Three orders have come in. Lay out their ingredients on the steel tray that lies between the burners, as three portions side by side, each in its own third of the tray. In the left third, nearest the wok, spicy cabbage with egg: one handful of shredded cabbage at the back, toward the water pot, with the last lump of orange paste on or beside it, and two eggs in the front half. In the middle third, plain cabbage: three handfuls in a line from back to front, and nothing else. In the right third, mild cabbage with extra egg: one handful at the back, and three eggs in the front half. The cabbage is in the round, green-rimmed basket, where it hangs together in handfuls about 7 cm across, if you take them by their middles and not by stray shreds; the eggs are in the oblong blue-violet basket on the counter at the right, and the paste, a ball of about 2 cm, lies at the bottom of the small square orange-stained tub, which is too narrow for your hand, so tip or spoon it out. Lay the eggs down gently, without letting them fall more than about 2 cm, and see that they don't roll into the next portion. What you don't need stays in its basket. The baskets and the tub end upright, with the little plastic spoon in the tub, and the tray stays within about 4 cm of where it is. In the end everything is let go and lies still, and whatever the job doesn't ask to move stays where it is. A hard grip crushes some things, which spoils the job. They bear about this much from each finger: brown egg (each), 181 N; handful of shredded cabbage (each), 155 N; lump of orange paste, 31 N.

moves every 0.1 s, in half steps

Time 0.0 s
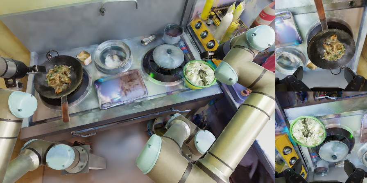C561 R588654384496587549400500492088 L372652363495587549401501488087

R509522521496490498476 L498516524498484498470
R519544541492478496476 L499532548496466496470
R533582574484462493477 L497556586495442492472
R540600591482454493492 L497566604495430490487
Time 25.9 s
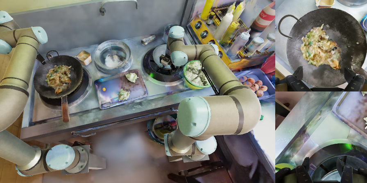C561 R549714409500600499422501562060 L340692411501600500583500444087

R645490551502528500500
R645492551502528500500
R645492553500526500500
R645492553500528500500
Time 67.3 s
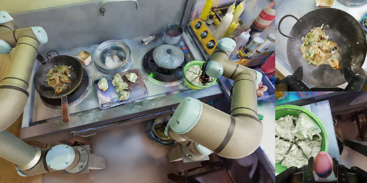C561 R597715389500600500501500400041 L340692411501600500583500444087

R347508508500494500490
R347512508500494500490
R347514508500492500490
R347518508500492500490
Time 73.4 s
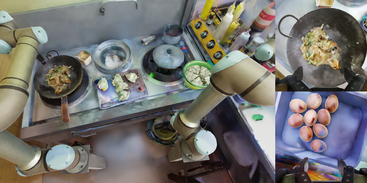C561 R681717406500600500411500454064 L340692411501600500583500444087

R524500504
hold
hold
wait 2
R507520486
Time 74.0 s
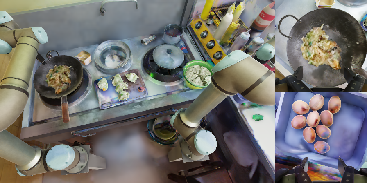C561 R682718406500600500411500455064 L340692411501600500583500444087

R512544475500496500500
R510574473
R505586484
R500578494
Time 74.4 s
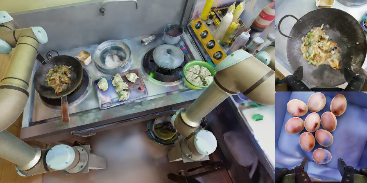C561 R684729403500600500411500454064 L340692411501600500583500444087

R500562498
R500550498
R498550498
R498532498500498500460
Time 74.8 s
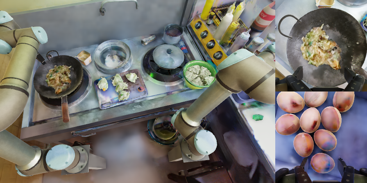C561 R684738403500600500411500454064 L340692411501600500583500444087

R498516500500498500460
R500502500500498500460
R498502500498500500460
R498502500498500500460
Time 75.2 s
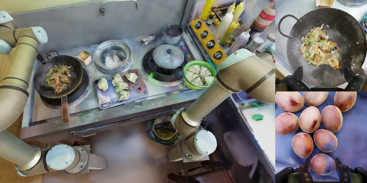C561 R684739403501600500412500453052 L340692411501600500583500444087

R498502500500500500460
R500464500
R500428500
R502394500
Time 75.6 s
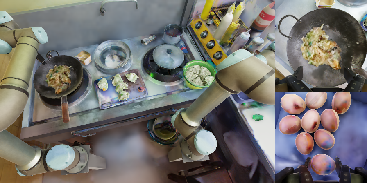C561 R684732403500600500412500453052 L340692411501600500583500444087

R502392500
R500430500
R500468500
hold
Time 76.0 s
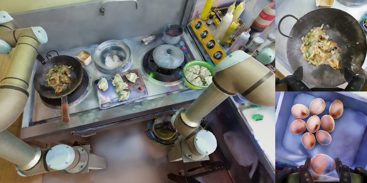C561 R684721403500600500412500453052 L340692411501600500583500444087

hold
R472496496
R446494493498500500490
R399488486
R375486482
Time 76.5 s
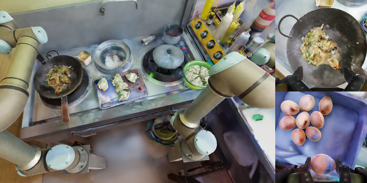C561 R672720401500600499412500453052 L340692411501600500583500444087

R349484476
R349484476
R345484476
R345484478
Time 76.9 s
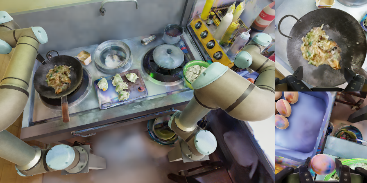C561 R645717397500600500412500453052 L340692411501600500583500444087

R345486476
R345486476
R345490476
R343494476
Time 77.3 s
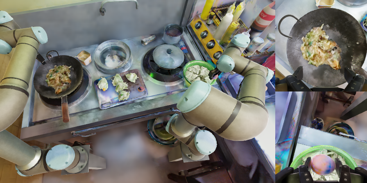C561 R617715393500600500412500453052 L340692411501600500583500444087

R345500476
R345502476
R345504476
R345506476
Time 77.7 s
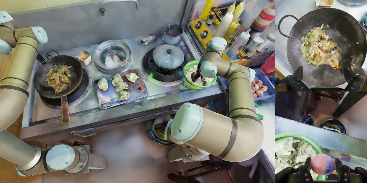C561 R588715389500600500412500453052 L340692411501600500583500444087

R345508476
R345508476
R345508476
R345510478500498500490
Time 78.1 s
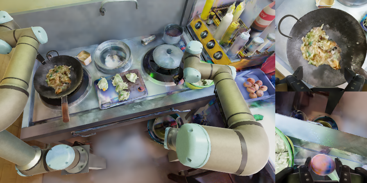C561 R560716385500600499412500453052 L340692411501600500583500444087

R345512478
R345510478
R345508478
R345508478
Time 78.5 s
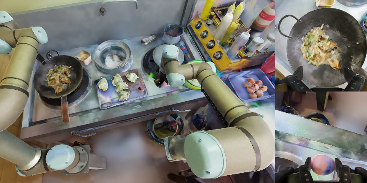C561 R532718380500600499412500452052 L340692411501600500583500444087

R345510478
R345510478
R345510478
R345508478
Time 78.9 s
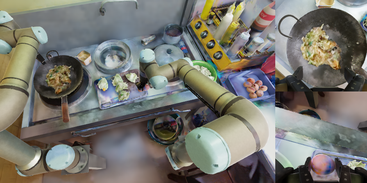C561 R504720376500600499412500452052 L340692411501600500583500444087

R345508478
R343510478
R343512478
R345514478
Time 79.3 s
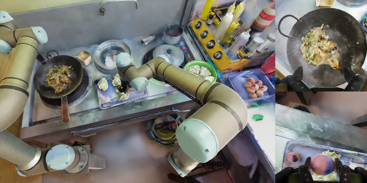C561 R476722372500600499412500452052 L340692411501600500583500444087

R347522478
R347530478
R353548479
R359562479
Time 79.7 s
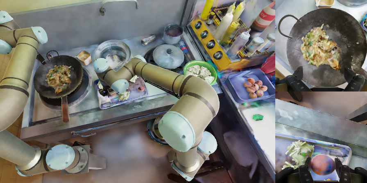C561 R449728369500600499412500452052 L340692411501600500583500444087

R403600486
R438626492
R480624497
R492604496
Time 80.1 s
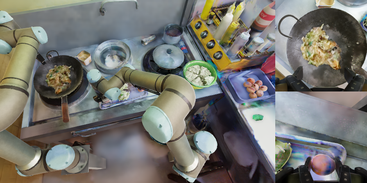C561 R438748367500600500412500452052 L340692411501600500583500444087

R502570498
R500554498
R500526500
R500512498
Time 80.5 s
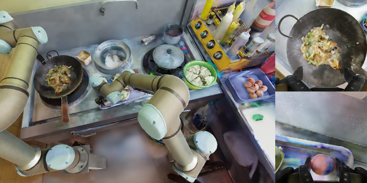C561 R438757367500600499412500452052 L340692411501600500583500444087

R500502498
hold
R500502500500498500514
R500502500500498500512
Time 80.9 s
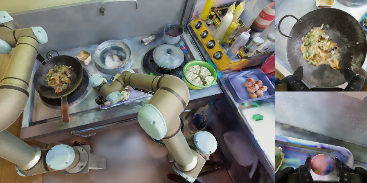C561 R438757367500600499412500452054 L340692411501600500583500444087

R500502500500498500512
R500500500500500500509
R500482500
R500464500
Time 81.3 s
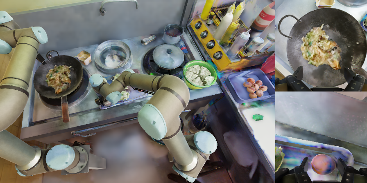C561 R439756367500600499412500452064 L340692411501600500583500444087

R500418500
R498388502
R522366501502500500490
R546366503502502500490
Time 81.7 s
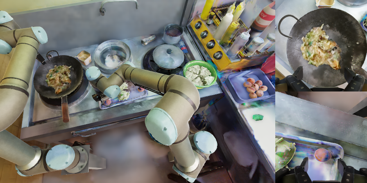C561 R440737367501600499412500452060 L340692411501600500583500444087

R594392504502502500490
R622420506
R648454503500502500500
R652466506
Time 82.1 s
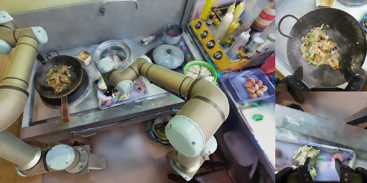C561 R462723367501600500412500453054 L340692411501600500583500444087

R656480504500504500500
R654484506
R654488504500504500500
R654488504
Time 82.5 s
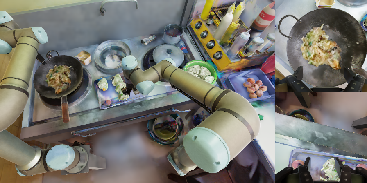C561 R490721368501600499411500455054 L340692411501600500583500444087

R656490504500504500500
R656490504
R656492504
R656492504502502500500
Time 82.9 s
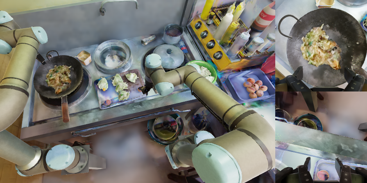C561 R519720369501600499410500456054 L340692411501600500583500444087

R656492504
R656490504500504500500
R656490504
R656492504500504500500
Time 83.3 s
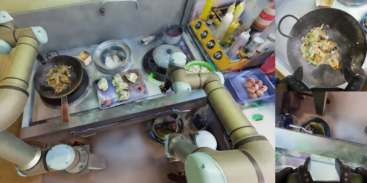C561 R547718369501600499409500458054 L340692411501600500583500444087

R656492502
R654492502
R656492502500502500500
R654492504
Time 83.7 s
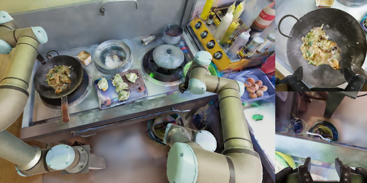C561 R575717370500600500408500460054 L340692411501600500583500444087

R656494502500504500500
R656494502
R656494504
R656492506500502500500
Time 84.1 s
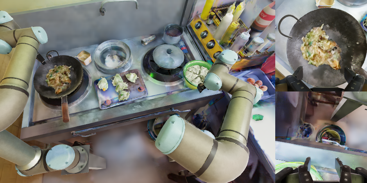C561 R603716370500600499408500461054 L340692411501600500583500444087

R656496504
R658496504500504500500
R656500504
R658500504502504500500
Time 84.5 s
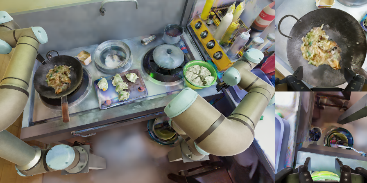C561 R631716371500600499407500463054 L340692411501600500583500444087

R656502504
R658502504
R656502504500502500500
R658504502
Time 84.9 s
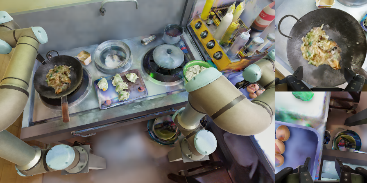C561 R659717371500600500406500465054 L340692411501600500583500444087

R654502502500504500500
R650502504
R620502504
R594502502
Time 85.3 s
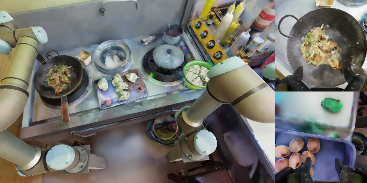C561 R684717372500600500406500466054 L340692411501600500583500444087

R548500501
R522498499
hold
hold
R505522488500502498500
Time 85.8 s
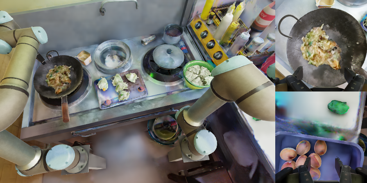C561 R688718372500600500406500466054 L340692411501600500583500444087

R508546476500504498500
R506574476
R503582486500504500500
R500574494
